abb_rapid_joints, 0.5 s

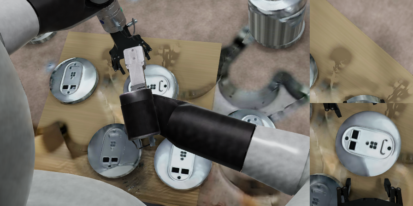R joints 41 24 -76 -103 108 31 -76, 356 7 40, 37 12 -92, 31 -95 -1, 69. L joints -82 -1 136 -28 143 32 63, 502 82 45, -16 -13 -98, 62 -79 1, 68. Camera 31 -196 869, 39 22 -89, 15 -97 -18
T_ROB_R: MoveAbsJ [41.2,24.1,-76.4,-103.2,108.0,30.9,-76.3], vmax, fine, tool0;
T_ROB_R: g_MoveTo 69.1;
T_ROB_L: MoveAbsJ [-82.0,-0.5,136.4,-28.0,143.3,32.2,62.5], vmax, fine, tool0;
T_ROB_L: g_MoveTo 67.9;

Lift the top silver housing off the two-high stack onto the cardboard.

T_ROB_R: MoveAbsJ [43.8,22.2,-78.6,-98.2,107.7,30.6,-73.3], vmax, fine, tool0;
T_ROB_R: g_MoveTo 69.4;
T_ROB_L: MoveAbsJ [-82.6,0.4,137.1,-34.3,144.6,28.4,58.7], vmax, fine, tool0;
T_ROB_L: g_MoveTo 69.2;
